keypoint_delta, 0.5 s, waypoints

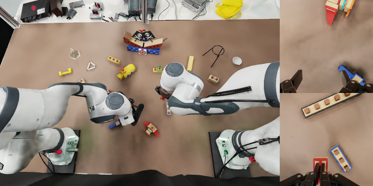R 118 828 247, 1 100 -3, 83 -2 -55, 6. L -103 854 158, 4 100 6, -42 7 -91, 80. Camera 946, -4 95 32, 100 4 0

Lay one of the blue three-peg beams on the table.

R435487347503499503488500504 L427501518547483452388512466
